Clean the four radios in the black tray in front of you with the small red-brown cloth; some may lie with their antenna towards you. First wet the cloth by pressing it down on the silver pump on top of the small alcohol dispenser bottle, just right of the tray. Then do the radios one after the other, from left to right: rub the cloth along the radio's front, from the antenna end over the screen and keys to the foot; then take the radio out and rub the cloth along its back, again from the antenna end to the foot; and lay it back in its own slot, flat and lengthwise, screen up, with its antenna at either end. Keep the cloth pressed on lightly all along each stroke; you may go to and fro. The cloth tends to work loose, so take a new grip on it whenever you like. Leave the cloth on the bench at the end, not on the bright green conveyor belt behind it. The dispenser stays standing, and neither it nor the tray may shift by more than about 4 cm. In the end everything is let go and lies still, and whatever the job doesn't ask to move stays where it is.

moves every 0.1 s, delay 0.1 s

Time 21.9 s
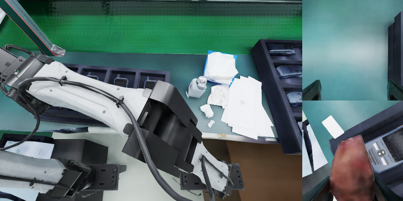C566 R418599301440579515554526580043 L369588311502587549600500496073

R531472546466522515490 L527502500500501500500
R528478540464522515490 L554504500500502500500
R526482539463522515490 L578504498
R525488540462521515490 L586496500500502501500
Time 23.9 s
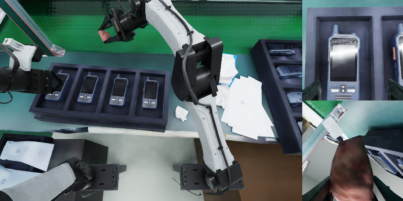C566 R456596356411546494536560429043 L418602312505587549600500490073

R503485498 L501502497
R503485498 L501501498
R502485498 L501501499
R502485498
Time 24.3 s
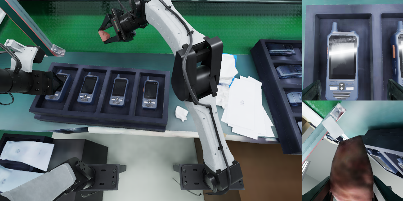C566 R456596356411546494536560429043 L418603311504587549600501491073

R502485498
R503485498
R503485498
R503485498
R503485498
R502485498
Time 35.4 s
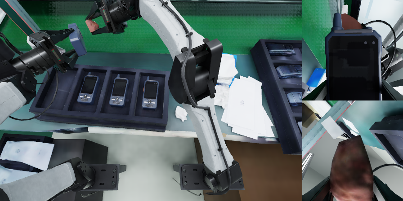C566 R447584353408539495532566432043 L446579336562515577490404527054

R479533496493503495490 L500496501
R480530496495503495490 L500496501
R481530493494502494490 L500496501
R479524492495501495490 L501496501
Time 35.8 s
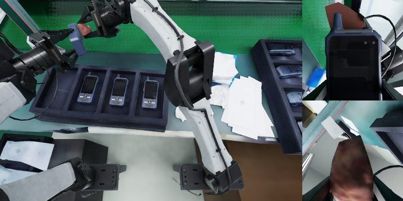C566 R442587352408540495531564429043 L445580336561516578490404527054

R485519484496499494490 L502495500
R490514476496497494490 L502495500
R494511468496496495490 L503495499502502500490
R496504462498496496490 L503494499503503501490
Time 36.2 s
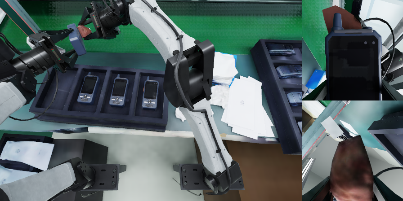C566 R443589350410543496532559426043 L445580336560516579489405528054

R497496459500495498490 L503494499502503501490
R497490457500495499490 L503494499502502501490
R496487456500494500490 L502494500503502501490
R496485456501494501490 L502495501502502501490
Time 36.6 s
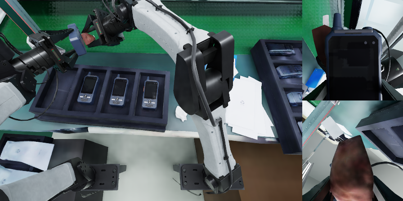C566 R447588343412547497533558426043 L446579336561516578489405528054

R496485454500493502490 L501497502
R496484453500493502490 L500497502
R496483453499493502490 L500497502
R495483453499492503490 L500498502
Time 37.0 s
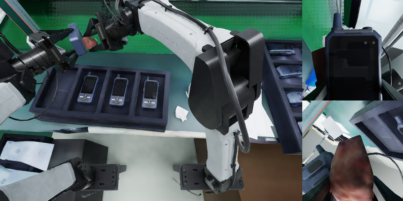C566 R451585335412548499533558426043 L446579335562515577489404527054

R495482453499492503490 L499498503
R495482452499492503490 L499498503
R492486460499492503490 L498498504
R488489468499491503490 L498498504
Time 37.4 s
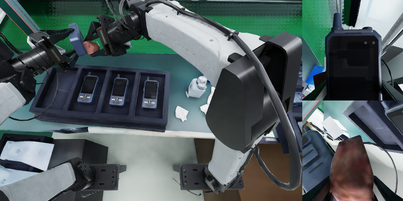C566 R455582327412548499532558425043 L447579335563515576489404527054

R485492474499491503490 L497499504
R485493475499491504490 L497499505
R485493475499491504490 L497499505
R485494475499491503490 L497499505
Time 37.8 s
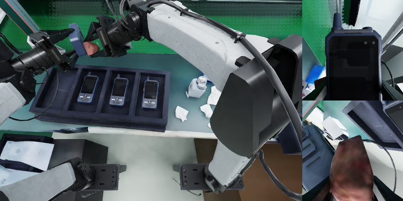C566 R455581327412548499532558425043 L447579335563515576489404527054

R485493475499491503490 L497499505
R485493475499491503490 L497499505
R485493475499491503490 L497499505
R485493475499491503490 L497499505
R498492475499491503490 L497499504
R512490474499491503490 L497499504
R534492489500490503490 L497499504
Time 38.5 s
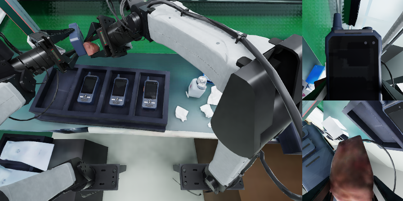C566 R456581324413548498534557425043 L447579335563515576490404527054

R552495511503490504490 L497499505
R548503529516487500490 L498498503
R534506533530481497490 L499499502
R510514522539474494490 L492504495500505512490
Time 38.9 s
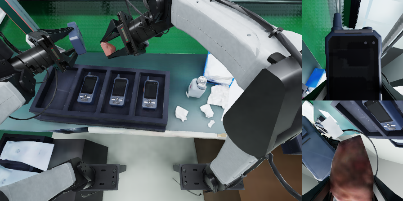C566 R470577323413548488541556428043 L446578336561515578490404526054

R498521514542470492490 L484509490500510523490
R495523512543471490490 L477505487508515536490
R494525511543471488490 L471499488516519543490
R495527512542472487490 L471500489519522546490
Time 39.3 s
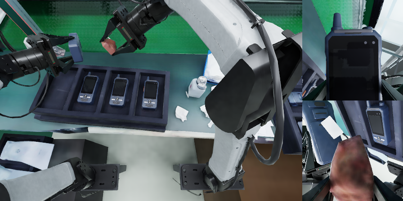C566 R469576323421559483562574473043 L442584330563540566512410543054

R497529514541472486490 L469504490518523547490
R499530514540473484490 L467509489516523546490
R499530514540473484490 L466511489513522545490
R500530513539474483490 L466513488509521543490
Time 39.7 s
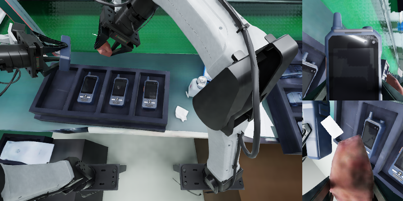C566 R466578322432572488569569522043 L434585326555561557558423527054

R500529513539474483490 L466514486506519542490
R501527514539474483490 L465516485504518541490
R503525512539474482490 L465516483502517540490
R502530510538476482490 L465515482501516540490
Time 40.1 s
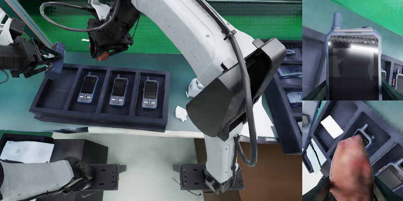C566 R462585322442582498562546563043 L425590322536578551588453509054

R500534509537477484490 L466513480501516540490
R501542508526484486490 L471523480501514536490
R503549509516492488490 L476537479498512530490
R507538511509498490490 L486545482496508519490
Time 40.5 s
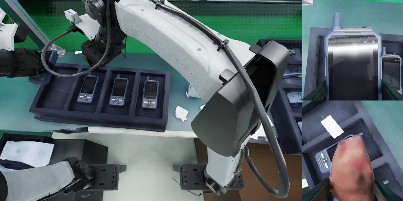C566 R458594322447584511548519586043 L416595318510586551600492494054

R510523509505501491490 L494545485495504510490
R509510510504502494490 L500541489497502504490
R508508510503502495490 L502538491
R507508510503502496490 L504526492
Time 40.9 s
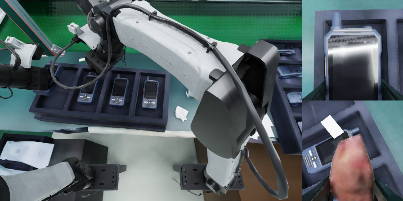C566 R459598322450586512548516586043 L413608316502588548599503490054

R507508510503502496490 L505515492
R507508509503502496490 L504503495
R507508509503502496490 L503497496
R508508509503502496490 L503497496
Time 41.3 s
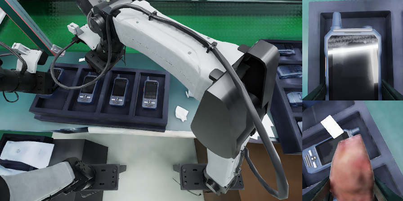C566 R458598322450586512547516587043 L414610315503588547599502490054

R508509509502502495490 L502496498
R508509509502502495490 L501495500
R508508509502503496490 L501495500
R508508509502503496490 L501495500
R508508509502503496490 L501495500
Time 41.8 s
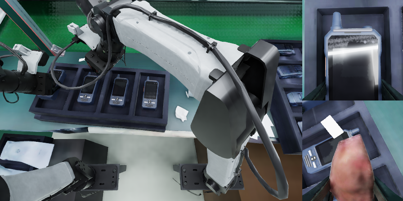C566 R458598322450586512547516587043 L414610314503589546599502490054

R508508509502503496490 L501496500
R508508509502503496490 L501498500
R508508509502503496490
R508508509502503496490
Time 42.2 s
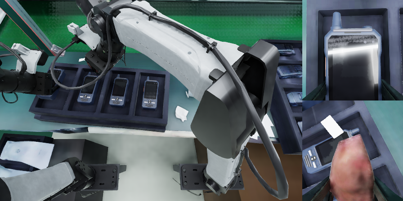C566 R459598322450586513547515587043 L414609314503588547599502490054

R507508508502502496490
R506507507501502497490
R504506505
R503505504
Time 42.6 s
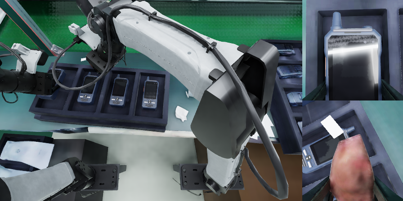C566 R459598323452586514549513586043 L414609314503588547599502490054

R502505503
R502505503
R502505503
R502505503
